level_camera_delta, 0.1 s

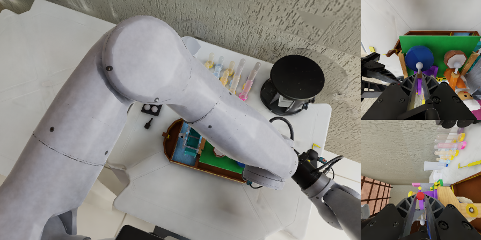R 262 700 227, -68 0 73, 0 100 0, 13. L 200 699 214, 13 92 37, -96 2 29, 8. Camera 897, 0 92 39, 100 0 0

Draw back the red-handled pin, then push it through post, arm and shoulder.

R493499502500500501487 L500500500500500500492
